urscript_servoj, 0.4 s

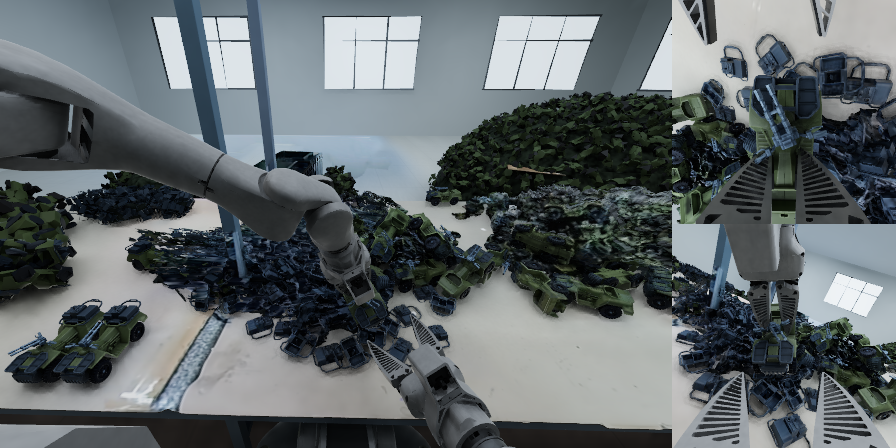R joints -137 -16 -13 -142 -22 -13 -1, 160 -95 140, 94 25 -24, 33 -88 36, 94. L joints -23 32 123 -124 11 30 -47, 286 -27 157, 48 -21 -85, -27 89 -37, 29. Base. Camera -241 26 605, 89 0 -46, 0 -100 0
servoj([-2.3949, -0.2857, -0.2300, -2.4818, -0.3757, -0.2231, -0.0231]) # right
rq_move(56) # right
servoj([-0.4086, 0.5642, 2.1406, -2.1707, 0.1878, 0.5257, -0.8126]) # left
rq_move(193) # left
set_base([0.000, 0.000, 0.0000])

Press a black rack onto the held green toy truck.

servoj([-2.3840, -0.2224, -0.1464, -2.5447, -0.2773, -0.4005, 0.0560]) # right
rq_move(63) # right
servoj([-0.4783, 0.5823, 2.2192, -2.1949, 0.3247, 0.4015, -0.7637]) # left
rq_move(255) # left
set_base([0.000, 0.000, -0.0001])
